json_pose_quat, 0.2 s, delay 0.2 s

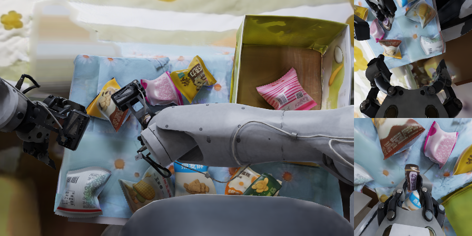R 329 97 79, 18 22 -96, 64 -76 -6, 27. L 281 265 193, -15 -48 -87, -95 31 0, 120. Camera 198 33 1054, 16 1 -99, 7 -100 0
{"right": {"position": [0.329, 0.097, 0.079], "rotation": [0.075, -0.931, -0.336, -0.124], "gripper": 0.027}, "left": {"position": [0.281, 0.265, 0.193], "rotation": [0.208, 0.567, -0.782, 0.153], "gripper": 0.120}}

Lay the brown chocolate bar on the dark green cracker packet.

{"right": {"position": [0.313, 0.068, 0.106], "rotation": [0.071, -0.897, -0.423, -0.107], "gripper": 0.020}, "left": {"rotation": [0.208, 0.567, -0.783, 0.152]}}
